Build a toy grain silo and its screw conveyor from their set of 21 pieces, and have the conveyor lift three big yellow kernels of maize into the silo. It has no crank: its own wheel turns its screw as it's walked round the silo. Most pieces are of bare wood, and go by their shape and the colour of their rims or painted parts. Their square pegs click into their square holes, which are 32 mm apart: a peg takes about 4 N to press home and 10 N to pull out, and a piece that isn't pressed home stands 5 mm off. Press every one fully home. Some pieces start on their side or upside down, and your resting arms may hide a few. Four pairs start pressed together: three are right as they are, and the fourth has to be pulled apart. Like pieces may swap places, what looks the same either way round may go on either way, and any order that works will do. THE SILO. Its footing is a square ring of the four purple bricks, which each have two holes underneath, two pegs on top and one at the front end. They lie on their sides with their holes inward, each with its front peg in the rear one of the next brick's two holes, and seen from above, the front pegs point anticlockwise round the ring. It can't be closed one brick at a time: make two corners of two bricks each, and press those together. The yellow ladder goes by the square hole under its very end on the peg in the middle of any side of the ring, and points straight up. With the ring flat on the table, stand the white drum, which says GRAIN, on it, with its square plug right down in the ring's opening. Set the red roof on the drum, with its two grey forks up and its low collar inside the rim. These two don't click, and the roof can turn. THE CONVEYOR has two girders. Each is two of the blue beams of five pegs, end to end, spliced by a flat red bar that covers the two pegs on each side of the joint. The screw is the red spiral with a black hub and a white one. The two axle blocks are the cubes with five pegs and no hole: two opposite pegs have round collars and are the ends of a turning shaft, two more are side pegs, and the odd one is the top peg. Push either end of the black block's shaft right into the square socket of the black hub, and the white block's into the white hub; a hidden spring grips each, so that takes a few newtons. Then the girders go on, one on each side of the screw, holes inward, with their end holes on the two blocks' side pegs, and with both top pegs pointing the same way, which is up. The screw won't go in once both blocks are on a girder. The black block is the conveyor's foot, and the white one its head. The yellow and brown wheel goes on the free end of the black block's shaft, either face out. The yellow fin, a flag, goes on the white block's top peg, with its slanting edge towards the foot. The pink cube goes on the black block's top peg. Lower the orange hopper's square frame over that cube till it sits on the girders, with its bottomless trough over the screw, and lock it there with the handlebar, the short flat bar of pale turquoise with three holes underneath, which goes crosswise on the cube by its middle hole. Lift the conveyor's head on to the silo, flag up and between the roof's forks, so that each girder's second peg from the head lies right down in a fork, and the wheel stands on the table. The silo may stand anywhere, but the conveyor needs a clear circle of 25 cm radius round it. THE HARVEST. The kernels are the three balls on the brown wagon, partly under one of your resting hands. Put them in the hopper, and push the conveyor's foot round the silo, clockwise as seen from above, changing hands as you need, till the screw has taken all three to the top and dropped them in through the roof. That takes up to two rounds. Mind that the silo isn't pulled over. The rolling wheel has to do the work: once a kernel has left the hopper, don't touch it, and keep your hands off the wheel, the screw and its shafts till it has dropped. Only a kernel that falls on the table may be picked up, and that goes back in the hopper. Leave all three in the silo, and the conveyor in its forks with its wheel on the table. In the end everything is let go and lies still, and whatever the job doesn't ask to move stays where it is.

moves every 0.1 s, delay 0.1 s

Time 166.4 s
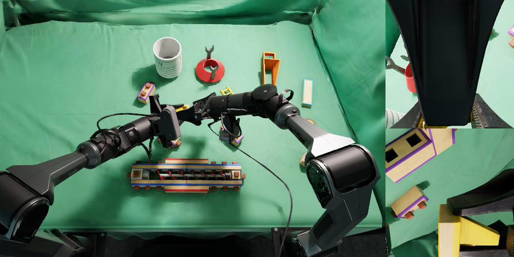C568 R493683339415551512455440434090 L497683338570541559527562426031

R536490495509498491500 L496504499494495500490
R541499498517495482500 L491507497488490500490
R537511503524492474500 L483513493479482499490
R535519509528491470500 L476516490473475499490
R534520514529490469500 L471518485470471499490
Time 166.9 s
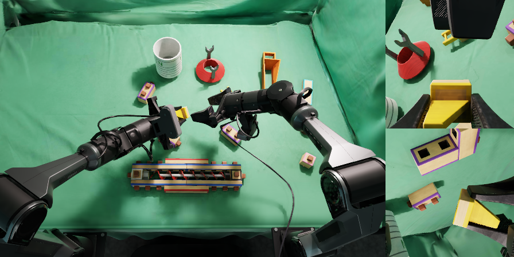C568 R507682339425564518452466419090 L494686337562550561539548421031

R533518516530488468500 L468520481468469500490
R532513517530487468500 L466520475468467500490
R532508518530486469500 L465520471469466500490
R531503520530485469500 L464517468471465501490
R529499520531484469500 L462516465472466502490
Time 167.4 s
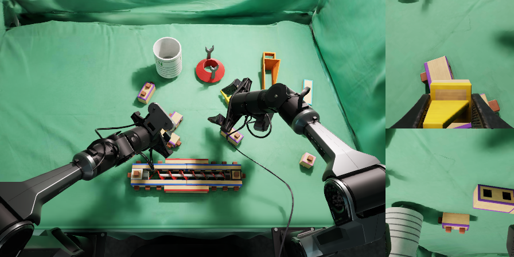C568 R517688345446578533463513408090 L484692329540571558570517431031

R526495520531483469500 L461515460473465503490
R524492521530482470500 L461514456473464503490
R520488521530481470500 L461512452474463505490
R517485520530480470500 L460510450475463506490
R512482518530479471500 L462509452478466507490
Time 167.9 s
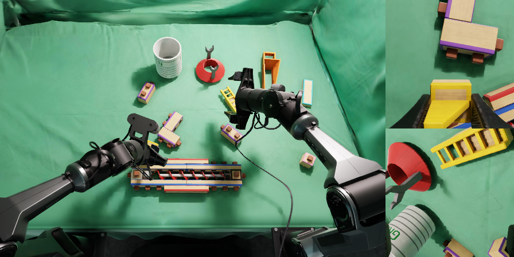C568 R526688353465577553499556417090 L471696314515589543595499469031

R508480516529478471500 L465508455481470508490
R503479514529477471500 L474514469487480506490
R498479512529476471500 L482521481493489505490
R492479509529474472500 L488517490496495503490
R488478506528473473500 L492511495498498503490
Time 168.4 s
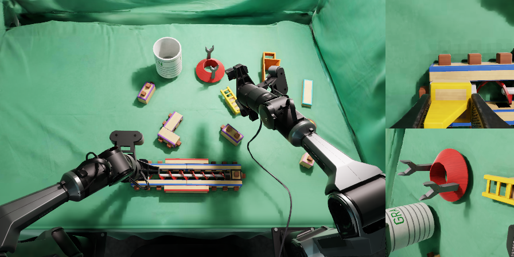C568 R528683359472565570545574449090 L462700300500596527600500500031

R483480502527472473500 L495506497
R479481498527472474500 L494505497
R474485493527470475500 L494504497
R471487489526469475500 L494504497
R467491483525468476500 L495503498
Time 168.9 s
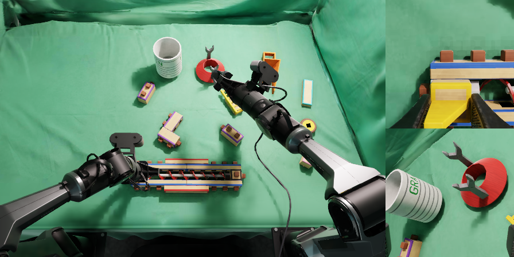C568 R522679359462551577578562497090 L462702300499597526600501501031

R465494479524467477500 L496502499
R463499472523465479500 L497502499
R461503467522464480500 L497501499
R460510460521462481500 L498500499
R461515455520461482500
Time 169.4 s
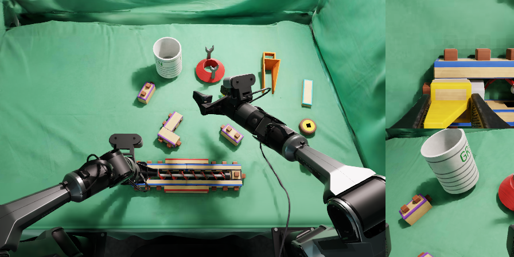C568 R509680350442543569581532549090 L461703299498597526600502501031

R463522448517460484500
R465527442515459485500
R470529438512460488500
R474530436510461490500
R481526444507467493500
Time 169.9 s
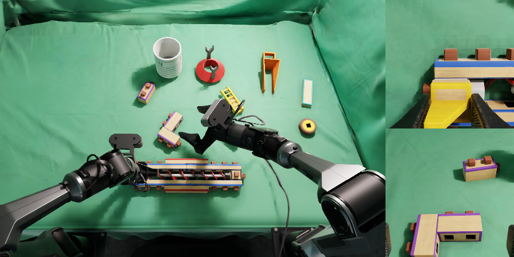C568 R496691327420546537543502590090 L461703299498597526600502501031

R487522451505472495500
R492516464503480497500
R495512473501486499500
R497507482500491500500
R498503487500494501500
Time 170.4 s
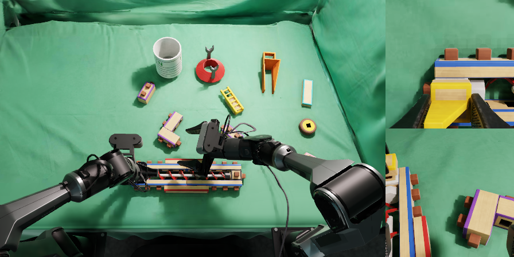C568 R493697315416550520521497598090 L461703299498597526600502501031

R498501490500495501500
R499500491500496501500
R499500491500496501500
R499500492500497501500
R499500493500497501500
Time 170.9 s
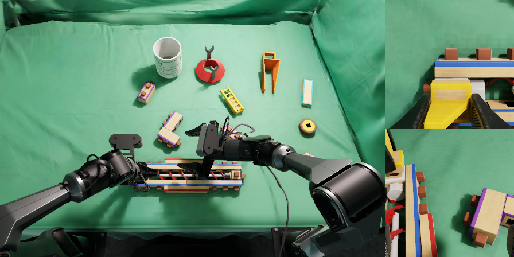C568 R493698313415550517518497598090 L461703299498597526600502501031

R499500496
R499499498
hold
hold
hold
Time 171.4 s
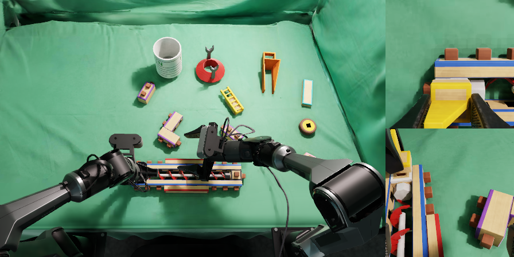C568 R493698312414549515516497599090 L461703299498597525600502501031

L500498500
L500495499501499499490
L500496499
L501498500
hold
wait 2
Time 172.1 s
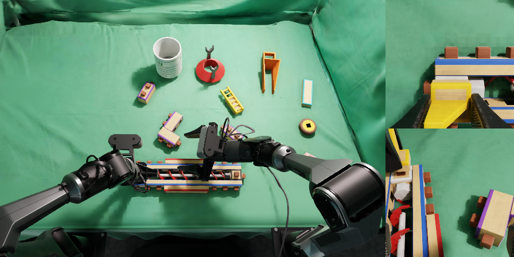C568 R493698312414549515516497599090 L461702299498597526600502501031

hold
L500503499
L500505498
L499508498
L500509499
L501507500
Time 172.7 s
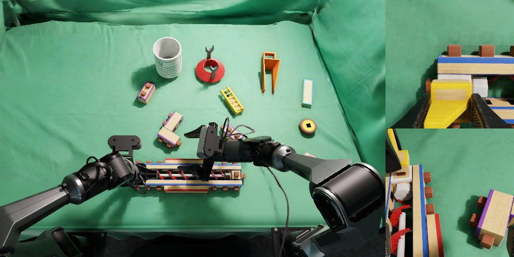C568 R493698312414549515516497599090 L460703299497596526600502502031

L500507499
L499506498
L499506499
L499505499
L499505499
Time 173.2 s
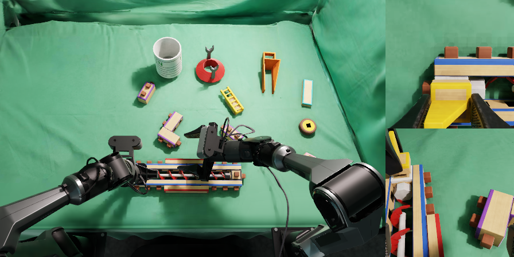C568 R493698312414549515516497599090 L461703299498596527600501502031

L499504499
L499503499
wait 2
L499502500
L500503500
L497508497498500502490
L494513494497499503490
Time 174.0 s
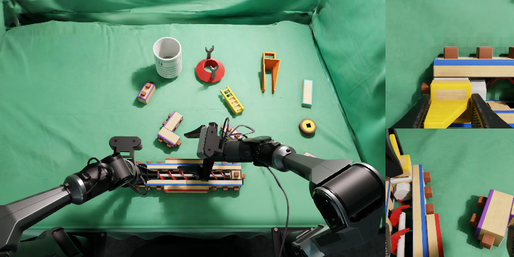C568 R493698312414549515516497599090 L461704299498596527600502502031

L494512495497499503490
L493511495497499503490
L495511493496500503490
L496512491496500502490
L492513488495500504490
L487514486493499507490
L486513489494499507490
L484512490495499507490
L495502498499500502490
L505494504502500497490
L504497502
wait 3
L500499500500500500518
L500499500500500500518
L500499500500500500514
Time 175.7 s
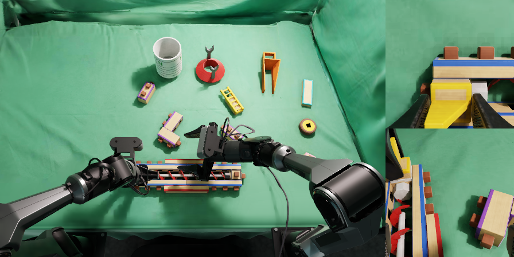C568 R493698312414549515516497599090 L461706298497596526600502502040

L501498501
hold
L501498501
L500485497
L500471493
L501466492
L502468492
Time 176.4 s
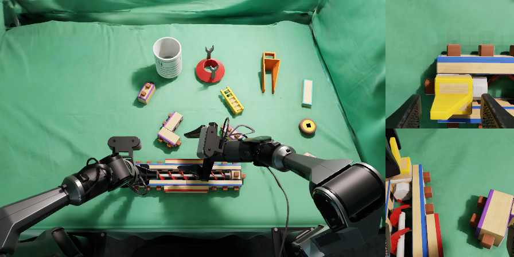C568 R493698312414549515516497599090 L460701298497596526600502503047

L502479494
L502488497
L502493498
L503494499
L503495499
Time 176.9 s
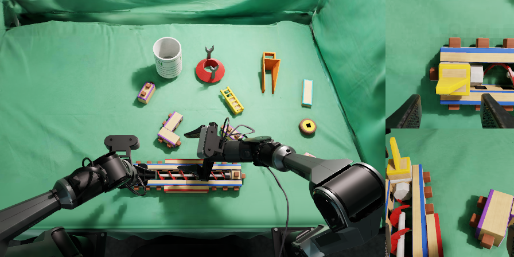C568 R493698312414549515516497599090 L460696296496596526600503503047

L503495499
L502496500
L501497500
hold
hold
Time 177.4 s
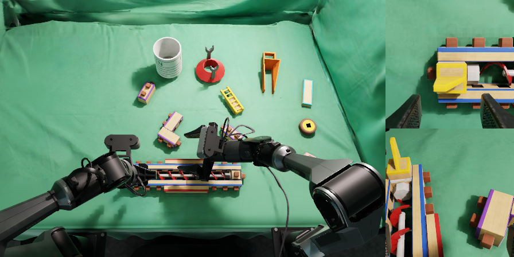C568 R493698312414549515516497599090 L461695296498596527600502502047

hold
hold
R510500514502508498460
R519499528503515497460
R537497546504525494475
R552495557503533493494
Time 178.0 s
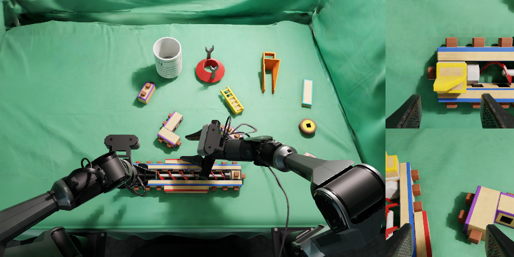C568 R497697319418551526527494596051 L461695296498596527600502502047

R566495558502538491500
R573496554500540491500
R580497543498540492500
R584498535496540492500
R587499522494540493500
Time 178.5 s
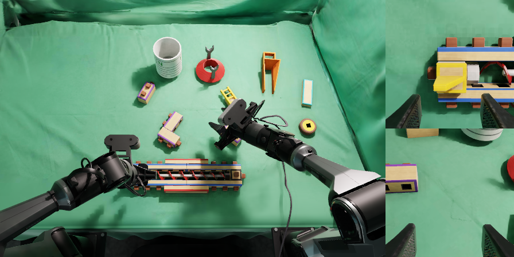C568 R522695340446558561568487572050 L461695296498596527600502502047

R590501513491541494500
R590503499489541495500
R590504488486541497500
R584506474484541500500
R578509463482541502500
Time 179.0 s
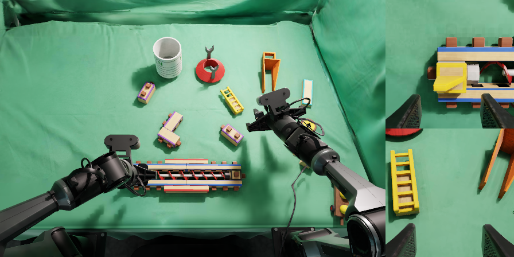C568 R562695344495571570597486521050 L461695296498596527600502502047

R567511451480539505500
R558512442478538507500
R542512434477536511500
R530512429476534513500
R516514435478528514500
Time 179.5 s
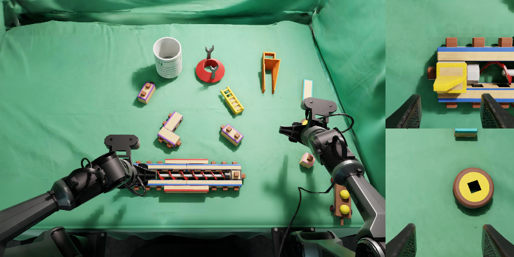C568 R585698322520589542595493471050 L461695296498596527600502502047

R506516442480524515500
R502521464487514511500
R501523483493507506500
R501517494497502502500
R500511498
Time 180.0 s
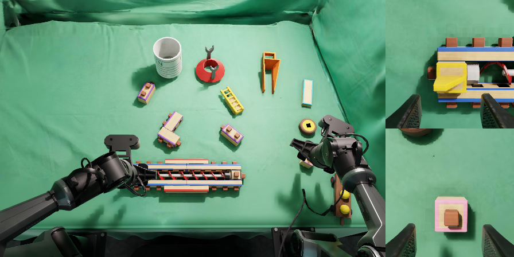C568 R587703308516596523588497453050 L461695296498596527600502502047

R501506499
R501504498
R501504498
R501504498
R501504498
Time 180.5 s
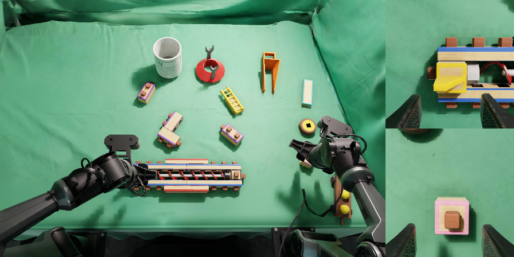C568 R587705308516596522588497453050 L461695296498596527600502502047

R500502499
hold
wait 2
R503513503
R505525506501500500500
R506529507
